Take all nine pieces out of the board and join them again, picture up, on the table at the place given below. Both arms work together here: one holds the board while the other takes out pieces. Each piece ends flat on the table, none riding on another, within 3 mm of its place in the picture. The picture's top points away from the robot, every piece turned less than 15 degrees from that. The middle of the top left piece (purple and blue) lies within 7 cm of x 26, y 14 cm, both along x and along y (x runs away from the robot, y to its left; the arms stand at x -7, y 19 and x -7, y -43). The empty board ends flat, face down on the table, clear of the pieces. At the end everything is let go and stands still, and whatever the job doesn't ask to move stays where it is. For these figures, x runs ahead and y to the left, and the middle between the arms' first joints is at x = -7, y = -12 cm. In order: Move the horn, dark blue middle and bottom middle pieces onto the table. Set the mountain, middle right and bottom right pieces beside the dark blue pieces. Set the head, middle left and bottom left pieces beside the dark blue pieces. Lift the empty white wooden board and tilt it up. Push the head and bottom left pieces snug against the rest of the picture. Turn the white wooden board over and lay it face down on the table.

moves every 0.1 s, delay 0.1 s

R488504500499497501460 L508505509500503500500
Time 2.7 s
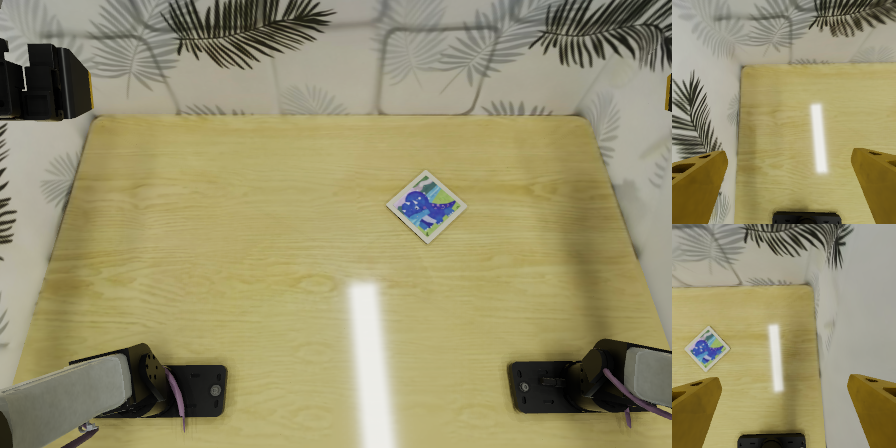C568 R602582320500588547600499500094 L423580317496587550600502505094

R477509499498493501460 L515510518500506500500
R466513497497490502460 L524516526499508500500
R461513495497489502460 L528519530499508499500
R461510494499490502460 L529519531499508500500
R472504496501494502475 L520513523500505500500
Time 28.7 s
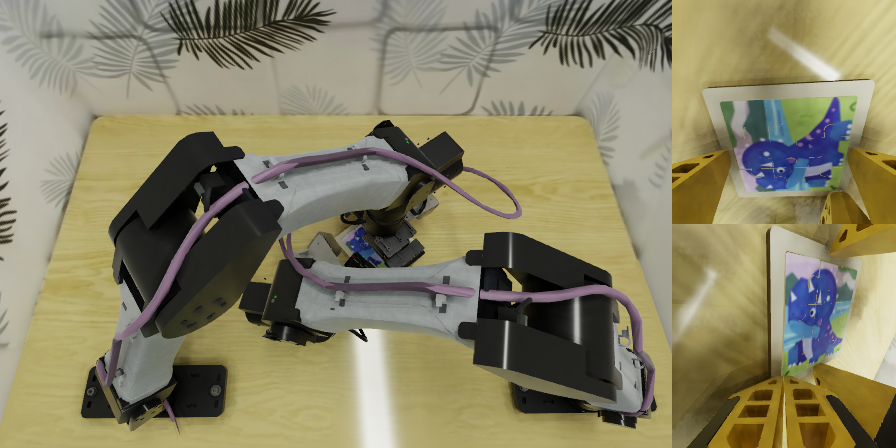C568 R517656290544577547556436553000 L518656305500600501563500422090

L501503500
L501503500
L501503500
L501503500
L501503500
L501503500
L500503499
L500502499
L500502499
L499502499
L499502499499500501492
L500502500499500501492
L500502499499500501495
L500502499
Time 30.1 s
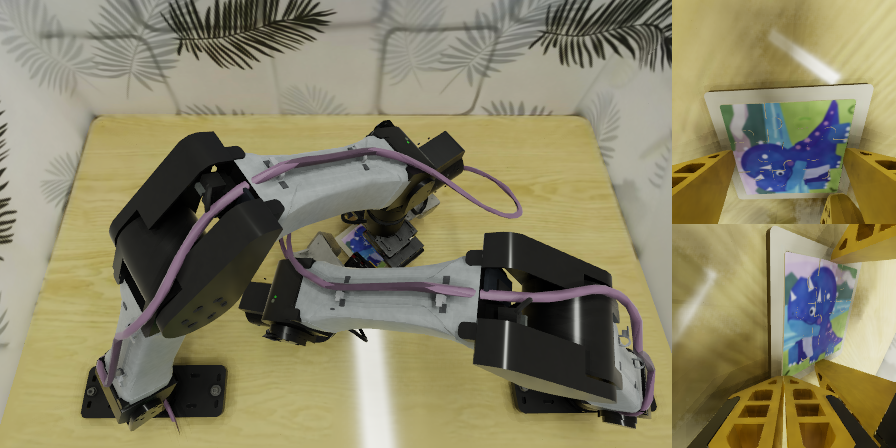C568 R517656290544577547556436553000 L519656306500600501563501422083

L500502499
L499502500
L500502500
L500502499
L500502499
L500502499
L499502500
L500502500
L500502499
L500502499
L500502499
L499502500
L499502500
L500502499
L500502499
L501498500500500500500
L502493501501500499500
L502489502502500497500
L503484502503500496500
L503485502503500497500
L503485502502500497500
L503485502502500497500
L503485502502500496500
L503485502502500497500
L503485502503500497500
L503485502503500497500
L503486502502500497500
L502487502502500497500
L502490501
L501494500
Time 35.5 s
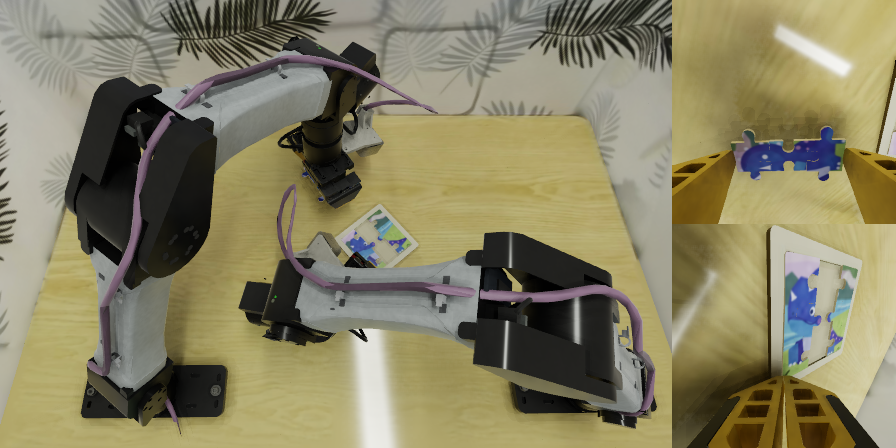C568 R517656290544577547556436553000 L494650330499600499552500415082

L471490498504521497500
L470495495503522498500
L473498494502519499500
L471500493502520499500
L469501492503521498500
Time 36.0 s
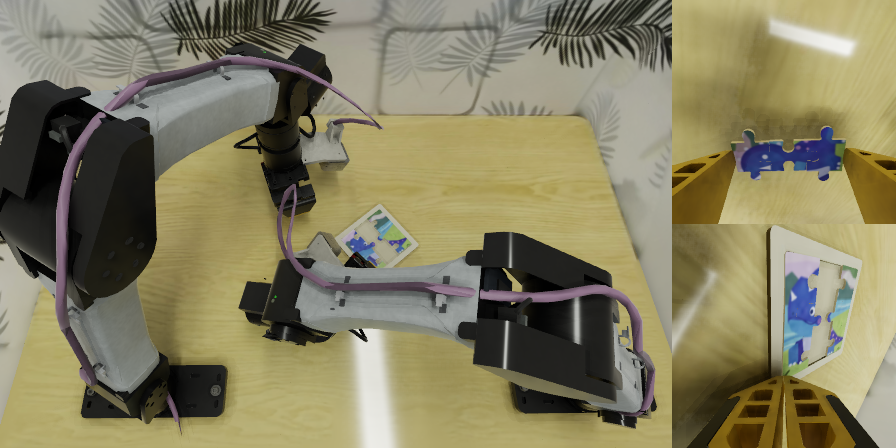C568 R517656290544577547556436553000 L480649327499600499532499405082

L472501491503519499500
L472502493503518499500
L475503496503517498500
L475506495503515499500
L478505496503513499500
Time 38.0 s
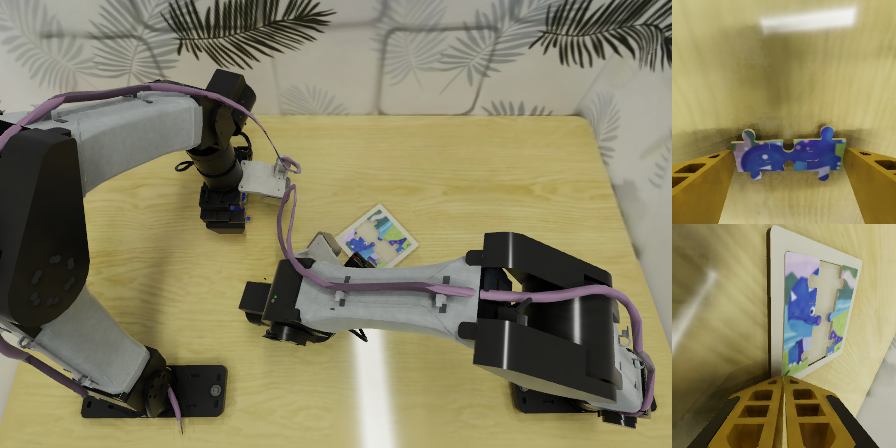C568 R517656290544577547556436553000 L458655322500600500502500400082

hold
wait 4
L501502500
L501505500
L500506500
L501507500
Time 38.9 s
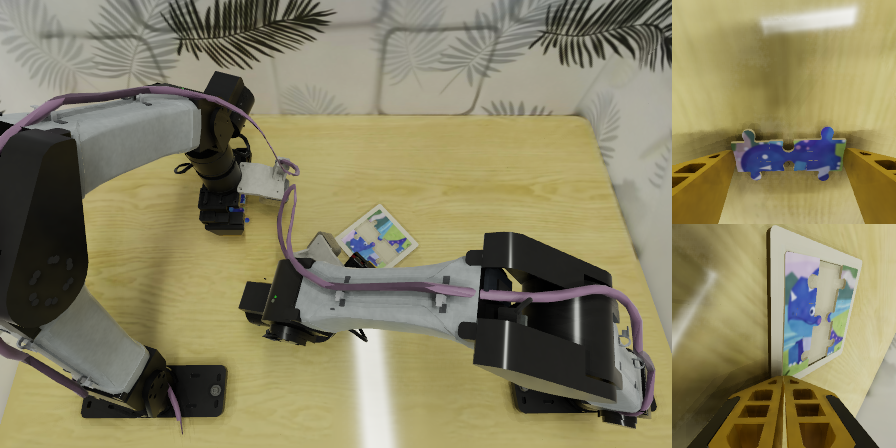C568 R517656290544577547556436553000 L458656322500600501502501400082

L501507501
L501507500
L500506499
L500506498
L500505498
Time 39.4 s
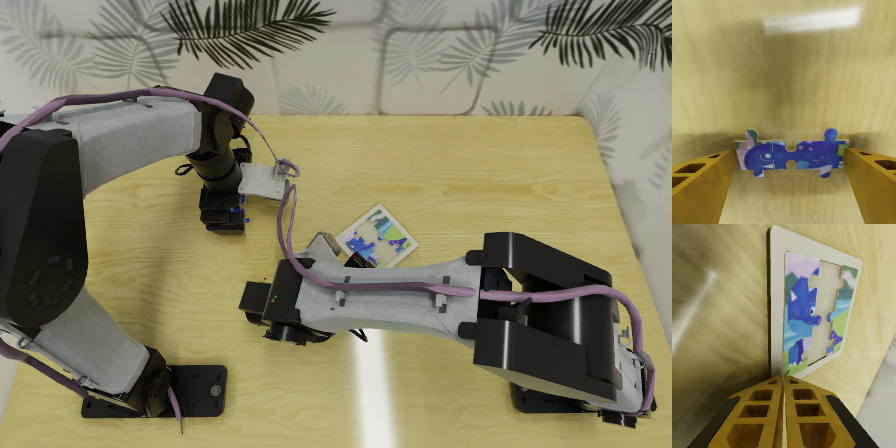C568 R517656290544577547556436553000 L458656322500600502502502400082

L500505499
L500505498
L500505499
L500505499
L500505498
L500504498
L500504499
L500504499
L500503499
L500503499
L500503499
L500503499
L500503499
L500503499
L500503499
L500503499499500500508
L500503499499500500508
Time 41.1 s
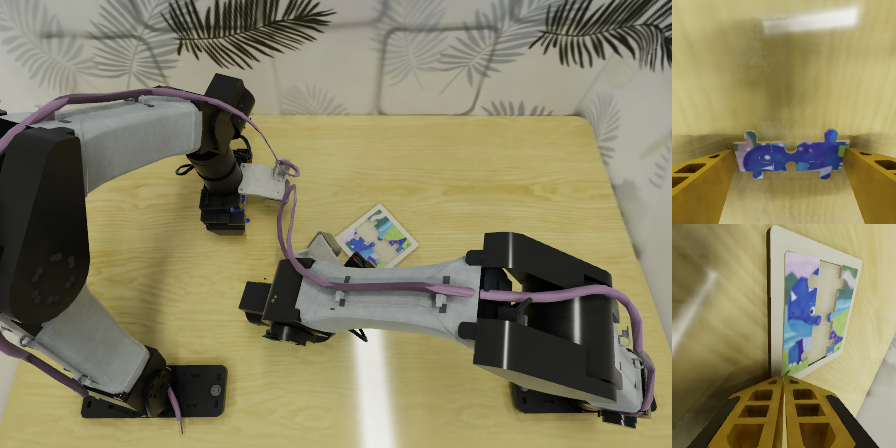C568 R517656290544577547556436553000 L458657322500600502502502400084

L500503497499500500505
L500504495
L500504495
L500504495
L500504495
L500504495
L500504495
L500504495
L500504495
L500504495
L500504495
L500504495
L500504495
L500504495
L500504495
L500504495
L500504495
L500502497
L500501499
L500498500500500500500
L501495501502500499500
L501490503504500499500
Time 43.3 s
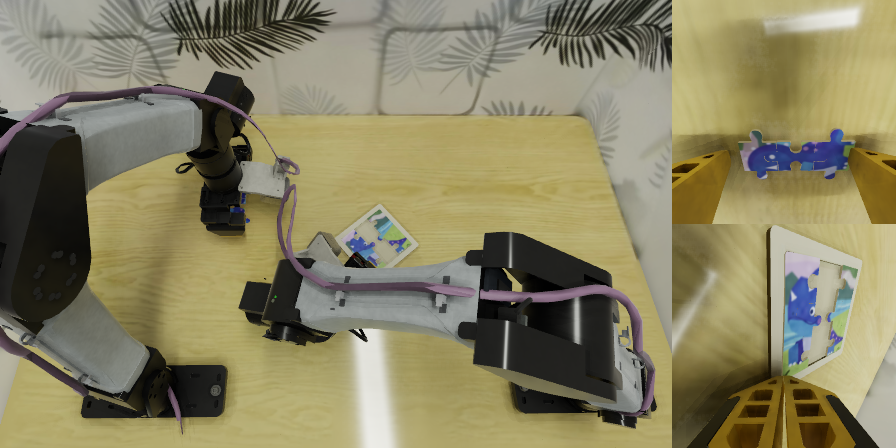C568 R517656290544577547556436553000 L458657323500600502502502400090

L502486504505500498500
L502486504505500498500
L502486504505500498500
L502486504505500498500
L502486504505500498500
L502488504504500498500
L501492503
L501498501
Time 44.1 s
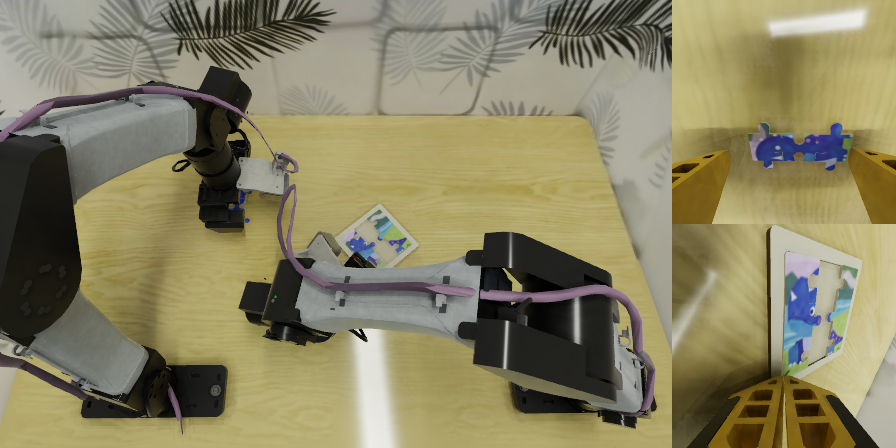C568 R517656290544577547556436553000 L458654324502600506502506400090

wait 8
L510493499
L520486497
L531482504500494500500
L539480511499489500500
L539482516498484500500
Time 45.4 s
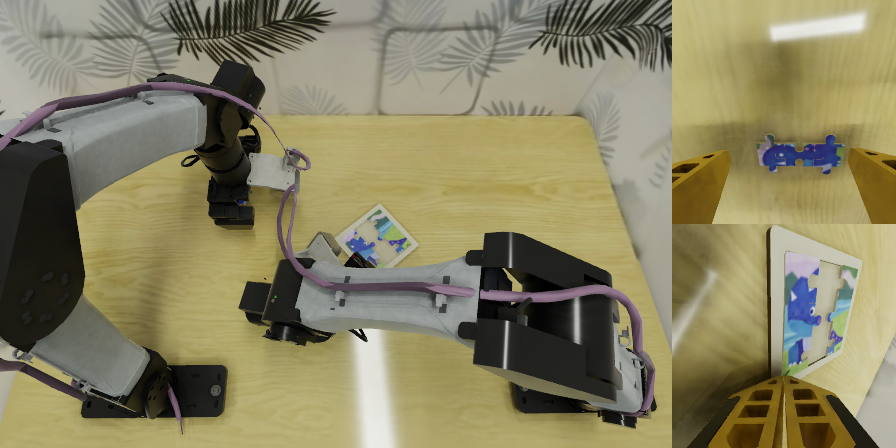C568 R517656290544577547556436553000 L465649325503600508502507400090

L523495508496486501500
L521503504493484502500
L524503504492482502500
L531500512494481502500
L538501511495480501500
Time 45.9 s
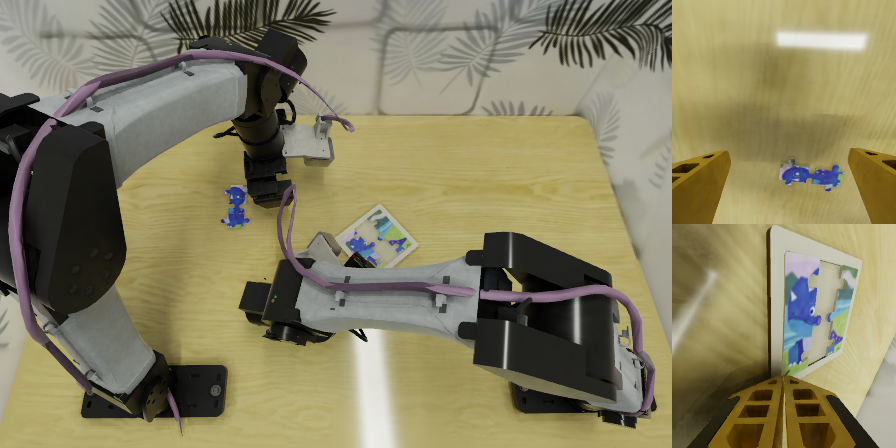C568 R517656290544577547556436553000 L478644332504600507518507402090

L538503508494478502500
L532505506494479502500
L533507502493478502500
L535508498493477503500
L534509497494479503500
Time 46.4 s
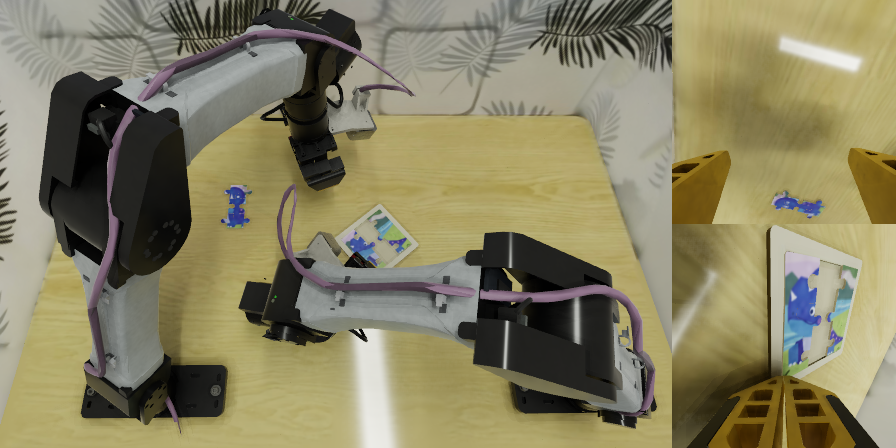C568 R517656290544577547556436553000 L493643338504600506539504408090

L535511490494480503500
L534513483494480504500
L536513481494480504500
L534513473495484503500
L529513466496487503500
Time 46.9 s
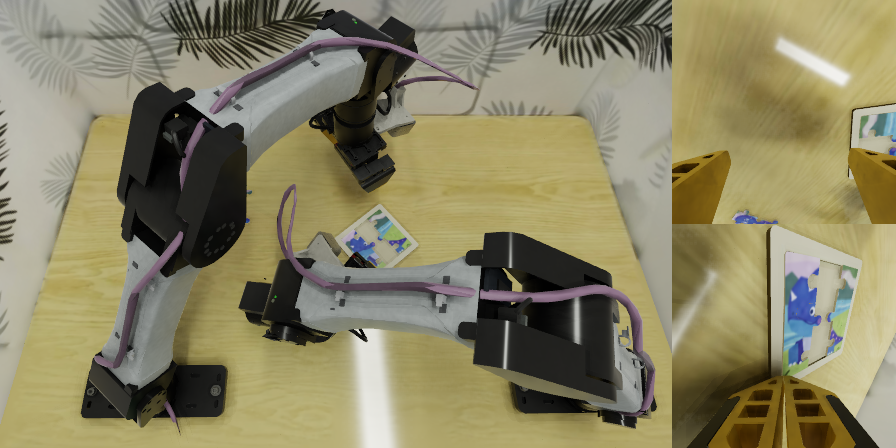C568 R517656290544577547556436553000 L510644335503600503556501417090

L524513462496489504500
L519515461497491503500
L516513464499493502500
L511511469500494502500
L512502478503495499500
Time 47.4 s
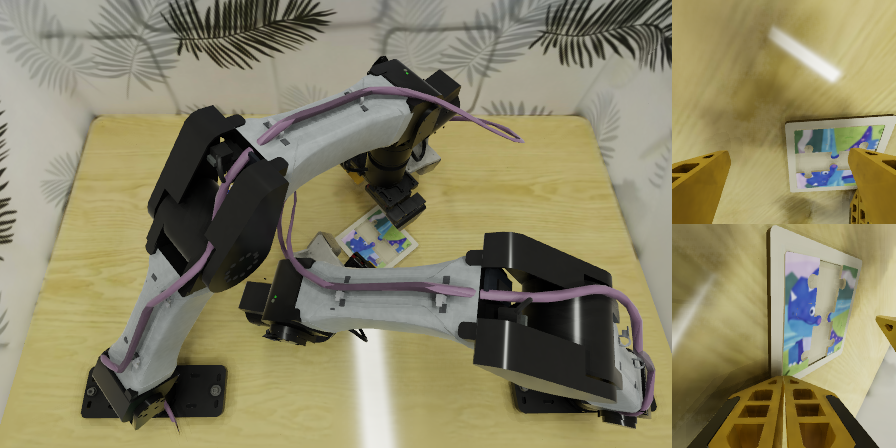C568 R517656290544577547556436553000 L519650320498600497562499421090

L511496487504496498500
L509497491504497498500
L507501494504497498500
L504504494503497499500
L504503494503498500500
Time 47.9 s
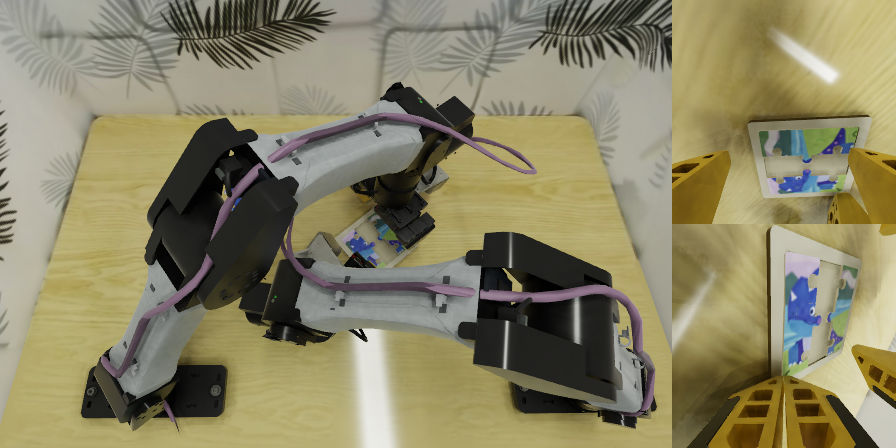C568 R517656290544577547556436553000 L522652313499600498564499423090

L506501495503498499500
L506501495503499499500
L504502494
L503500496
L503498498503498500500
